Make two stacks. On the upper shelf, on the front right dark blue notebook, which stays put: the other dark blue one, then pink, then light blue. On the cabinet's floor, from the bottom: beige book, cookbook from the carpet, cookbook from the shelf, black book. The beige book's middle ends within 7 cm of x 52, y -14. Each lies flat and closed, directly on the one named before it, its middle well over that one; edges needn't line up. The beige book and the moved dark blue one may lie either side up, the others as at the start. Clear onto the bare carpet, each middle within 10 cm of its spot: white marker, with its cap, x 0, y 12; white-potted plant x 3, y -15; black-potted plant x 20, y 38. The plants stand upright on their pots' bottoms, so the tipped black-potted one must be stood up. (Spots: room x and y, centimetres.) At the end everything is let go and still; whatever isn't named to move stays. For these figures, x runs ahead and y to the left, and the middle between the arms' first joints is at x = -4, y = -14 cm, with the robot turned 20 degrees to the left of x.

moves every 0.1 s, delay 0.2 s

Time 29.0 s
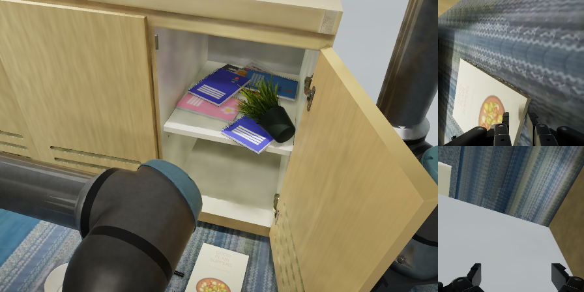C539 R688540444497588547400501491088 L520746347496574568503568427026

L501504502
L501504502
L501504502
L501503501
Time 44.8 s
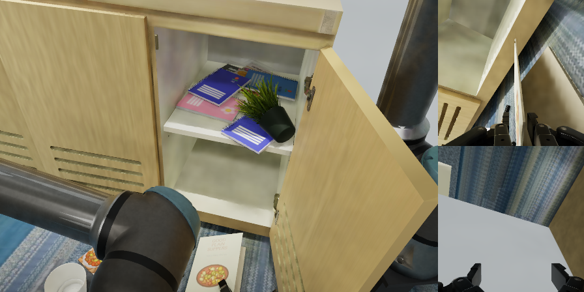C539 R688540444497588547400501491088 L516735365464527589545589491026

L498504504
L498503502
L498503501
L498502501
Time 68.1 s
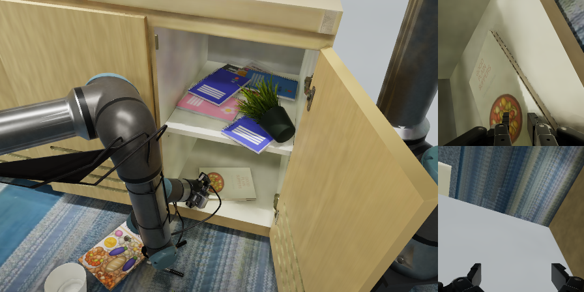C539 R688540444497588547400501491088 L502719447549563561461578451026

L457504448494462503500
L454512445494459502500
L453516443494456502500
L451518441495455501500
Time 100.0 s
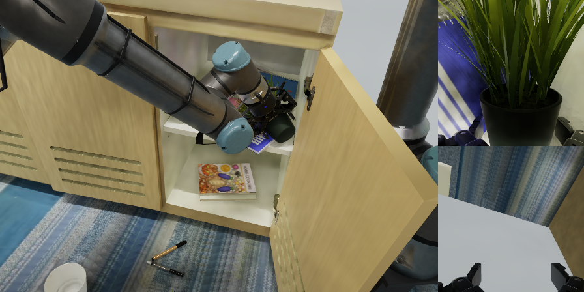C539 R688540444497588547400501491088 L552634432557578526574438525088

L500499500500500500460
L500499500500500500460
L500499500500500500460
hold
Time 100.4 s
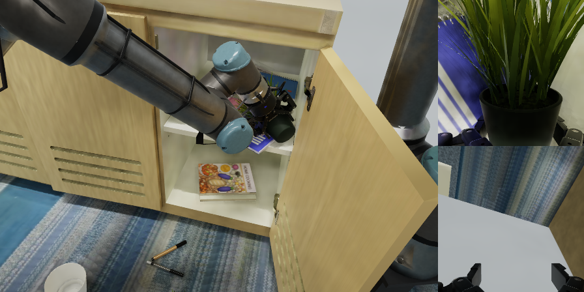C539 R688540444497588547400501491088 L552634432557578526574438525080

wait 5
L496493497501500499490
L491486493502499499490
L475479484505496498490
L461475476509493496490
L442478468515488495490
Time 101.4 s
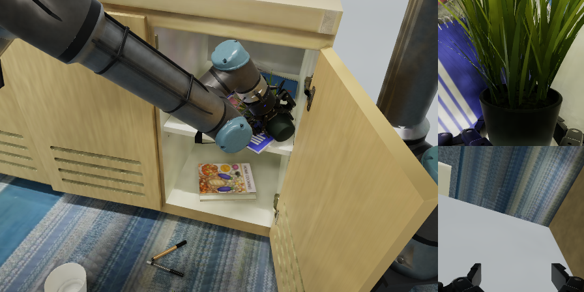C539 R688540444497588547400501491088 L551632431557578527574438525080

L429483462520484495490
L418491458524480496490
L412498456528478498490
L408507458529476501490
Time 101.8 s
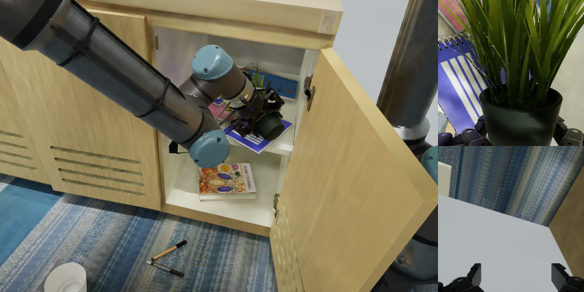C539 R688540444497588547400501491088 L540627424556572540570433524080

L405513460530475503490
L404521466529475507490
L404526471528475510490
L405535478525476513490
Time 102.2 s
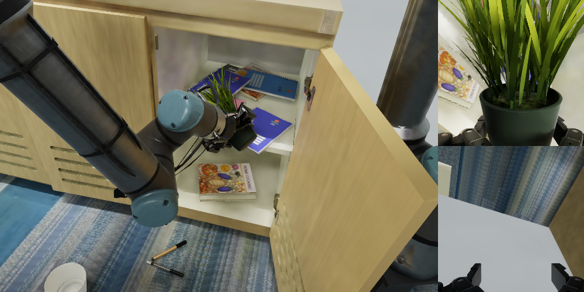C539 R688540444497588547400501491088 L519628414546560566566428521080

L406541483523477515490
L409548490520478517490
L411552495517479518490
L414557500514481518490
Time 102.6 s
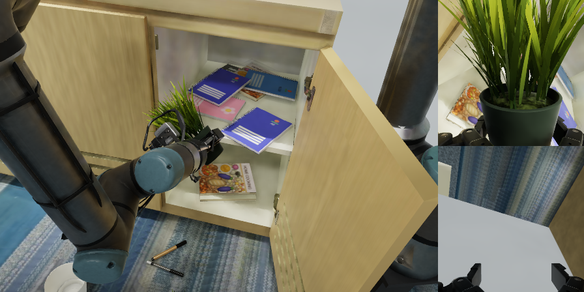C539 R688540444497588547400501491088 L493638408521547586569431520080

L416560504512482519490
L417562508509483519490
L418563510508483519490
L417564511506482519490
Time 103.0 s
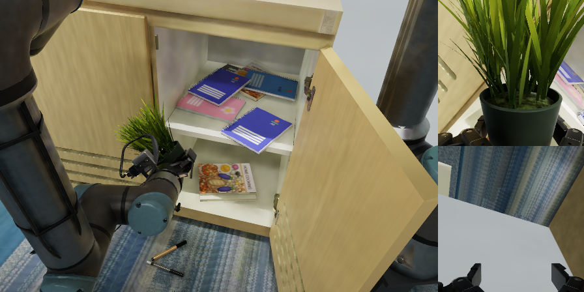C539 R688540444497588547400501491088 L475650408502539592575438525080

L416564512504482519490
L416563512503482518490
L416563513502481518490
L415562513501481518490
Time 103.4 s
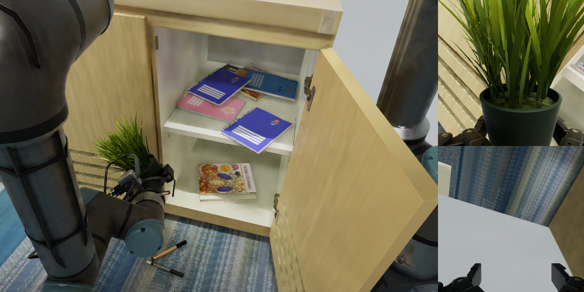C539 R688540444497588547400501491088 L453667411481533592580450534080

L415561513499481518490
L414560513498481518490
L413560513497480518490
L412559513496480518490
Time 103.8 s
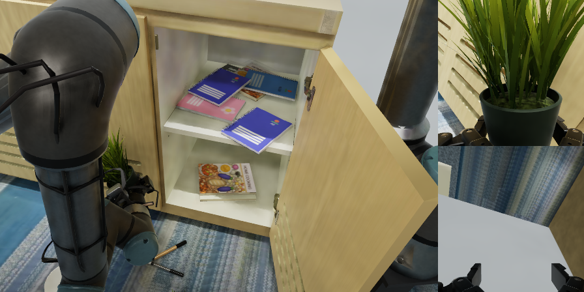C539 R688540444497588547400501491088 L433682414462528588580462547080

L412558513495480518490
L412559513494480517490
L413559513493480517490
L415562513493480516490
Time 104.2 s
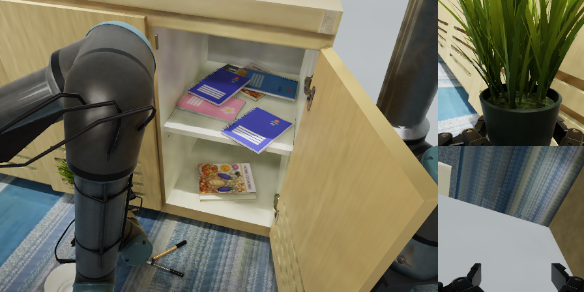C539 R688540444497588547400501491088 L415695417446525580576474559080

L417565512492480515490
L422569511492481513490
L426573510492482512490
L438573508493485510490
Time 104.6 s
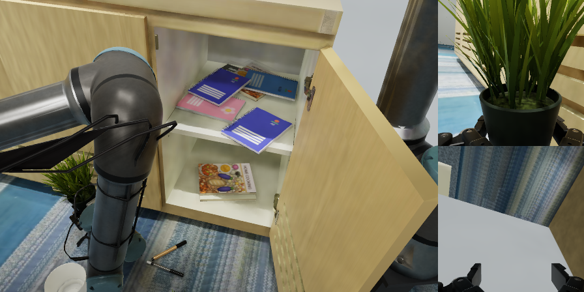C539 R688540444497588547400501491088 L395709421430521569567487573080

L449571506494488508490
L464563504496492506490
L475554502497495504490
L485538501498497503490
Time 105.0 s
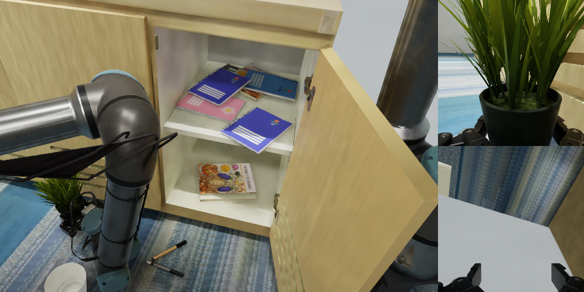C539 R688540444497588547400501491088 L380726423420519557558496581080

L491524500
L494514499
L496507499
L497504499
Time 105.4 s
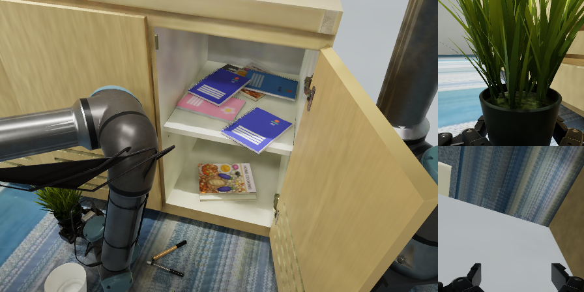C539 R688540444497588547400501491088 L376736424418518554555499583080

L498502499
hold
hold
hold
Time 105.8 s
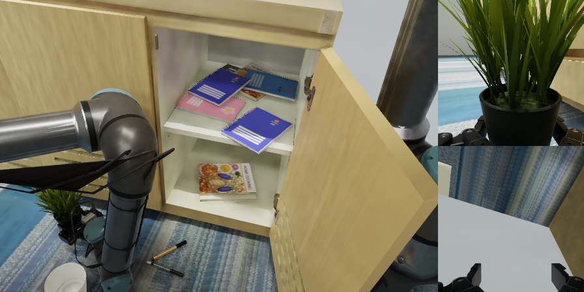C539 R688540444497588547400501491088 L375738424418517554555500584080

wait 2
L500504500
L500509500
L500515500
L501519500
L501520500
L501519500
L500514500
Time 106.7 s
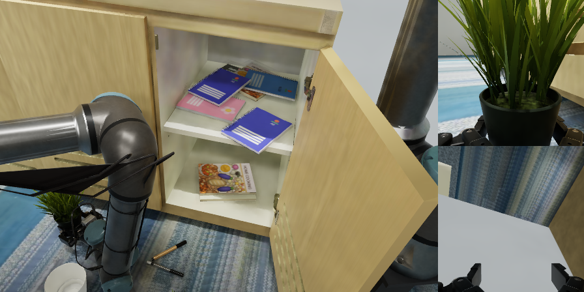C539 R688540444497588547400501491088 L375741423418517554555500584080

L500510500
L500506500
L500503500
L500502500
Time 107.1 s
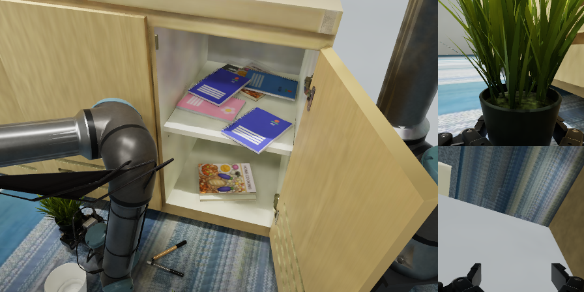C539 R688540444497588547400501491088 L375745423418517554555500584080

hold
L500501500500500500514
L500501500500500500508
L500500500500500500508
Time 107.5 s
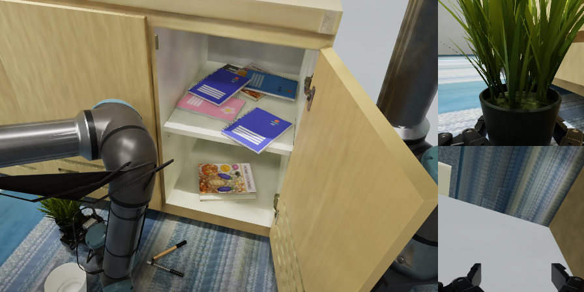C539 R688540444497588547400501491088 L375745423418517554555500584080

L500500500500500500508
L500500500500500500508
hold
hold
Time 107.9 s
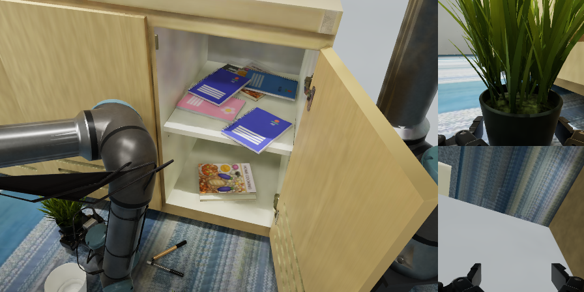C539 R688540444497588547400501491088 L375745423418517554555500584088

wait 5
L506500497
L511499493
L521497486
L530495481
L537490477
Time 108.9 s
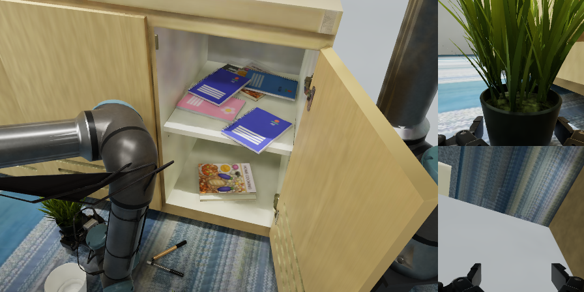C539 R688540444497588547400501491088 L376745423418517554555500584088

L541487475
L532488481
L523491487
L513494492
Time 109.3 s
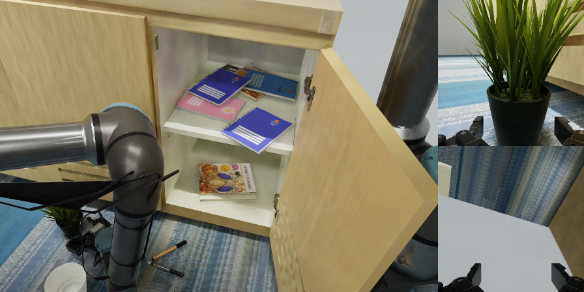C539 R688540444497588547400501491088 L384743418418517554555500584088

L507496496
L504498498
L502498499
hold
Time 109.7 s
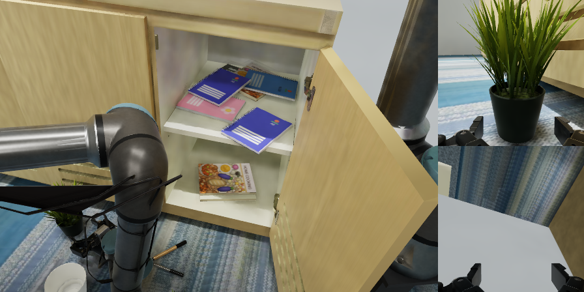C539 R688540444497588547400501491088 L388742415418517554555500584088

hold
hold
hold
hold
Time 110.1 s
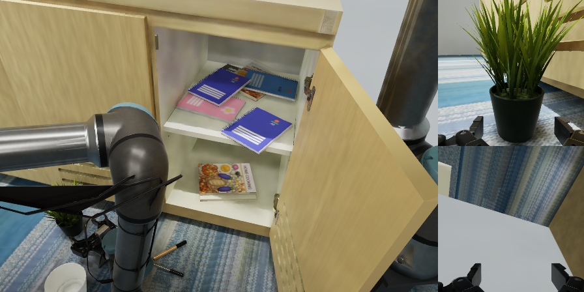C539 R688540444497588547400501491088 L388741415418517554555500584088

hold
L509488497499502500460
L518475493497503500460
L535457490493508501460
L548443488489512502490
L559433488484517503460
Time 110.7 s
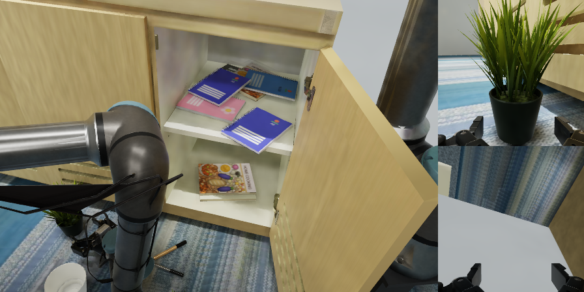C539 R688540444497588547400501491088 L390739414418518555556501583083

L567428488481520505464
L571426490479523506479
L574425490478525507479
L574424493478527509484
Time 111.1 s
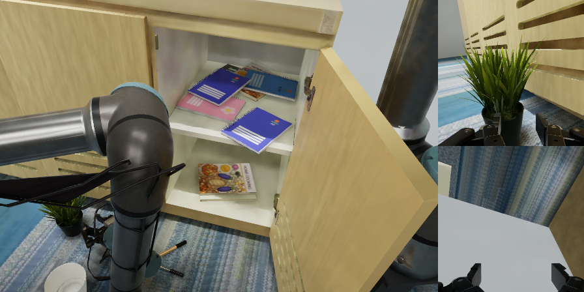C539 R688540444497588547400501491088 L403724412425523562566512575045

L575423494478528510494
L574422497478529512500
L573421499479530513500
L571419502480531514500
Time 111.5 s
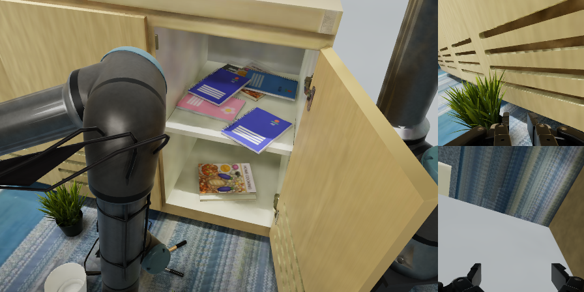C539 R688540444497588547400501491088 L421706410438531572578529555026

L570418505481532515500
L568416508482532516500
L566415511483533517500
L565414514485533518500
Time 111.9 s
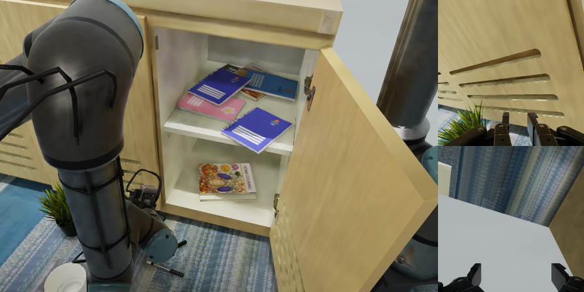C539 R688540444497588547400501491088 L439687410454538580585546527026

L563413517486534518500
L562414522487535519500
L560415527487536520500
L558419533488538521500
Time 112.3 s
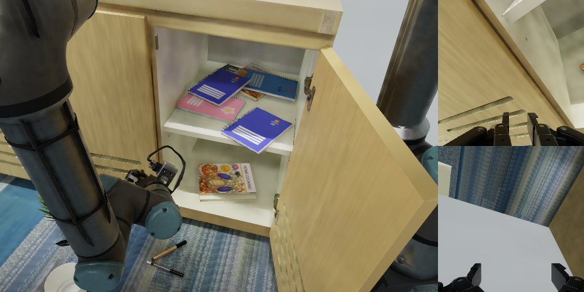C539 R688540444497588547400501491088 L457664414473545585579561493026

L556422539489539522500
L554428546489541523500
L553432553489543524500
L552437561490545525500
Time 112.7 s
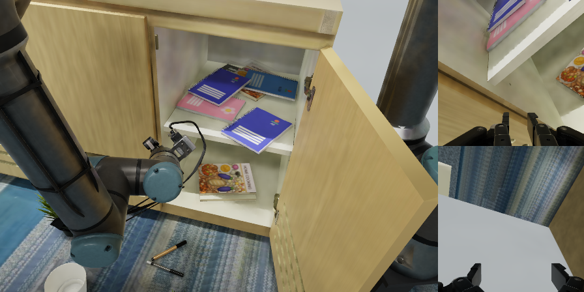C539 R688540444497588547400501491088 L468649420487550586565569469026

L550442568490547525500
L549448576491549526500
L547453582492550526500
L548461589493551526500
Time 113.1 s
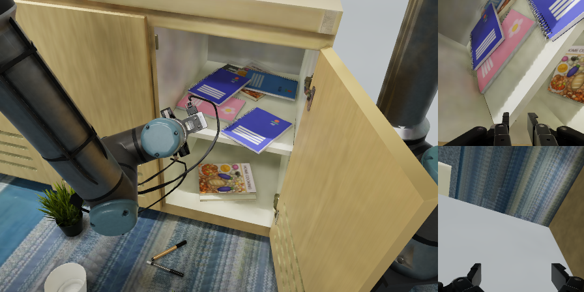C539 R688540444497588547400501491088 L478637431503557582540574446026

L547468593495550525500
L545483589496545522500
L542498583498538518500
L534511566499527513500
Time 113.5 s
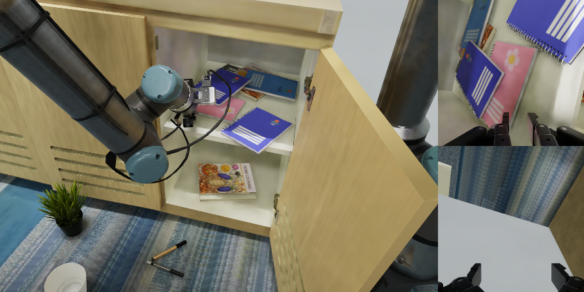C539 R688540444497588547400501491088 L489628449520566573501574433026

L527520551499518509500
L518518534500511505500
L511514520500506503500
L506510511500503501500
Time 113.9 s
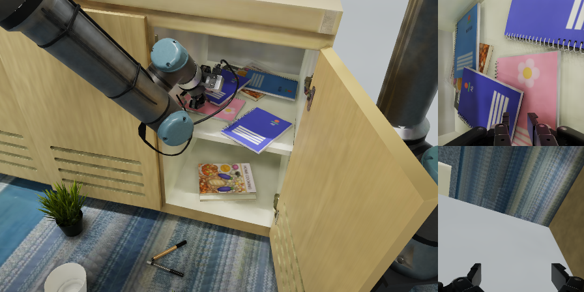C539 R688540444497588547400501491088 L498629466530570565475572435026

L503506505
L502504503
L501502501
L501502501
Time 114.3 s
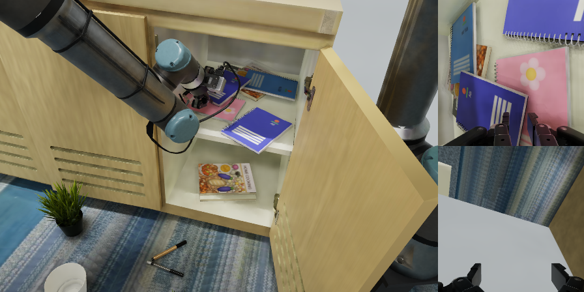C539 R688540444497588547400501491088 L500631470531570564471571436026

hold
hold
hold
hold
